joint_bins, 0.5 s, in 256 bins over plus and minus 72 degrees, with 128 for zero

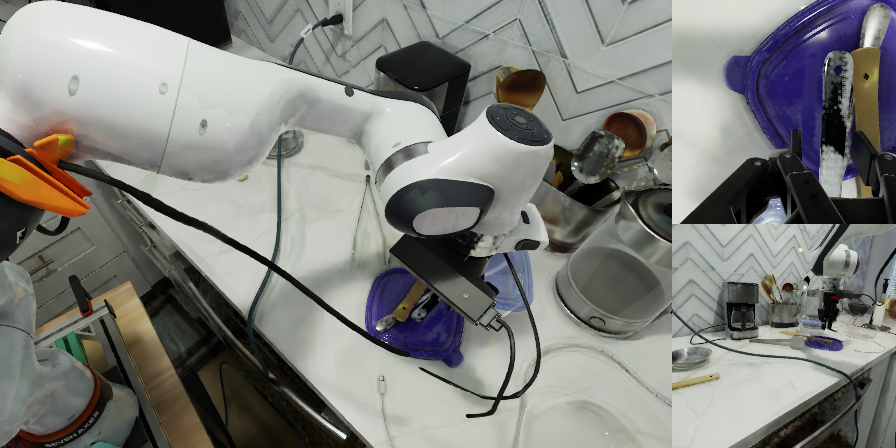R joints -14 17 -13 -101 5 118 -34, 575 -268 74, 0 0 -100, -9 100 0, 39. Camera 237 -420 654, 38 51 -77, 80 -60 0

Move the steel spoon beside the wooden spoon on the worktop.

128 128 128 128 128 128 128 101
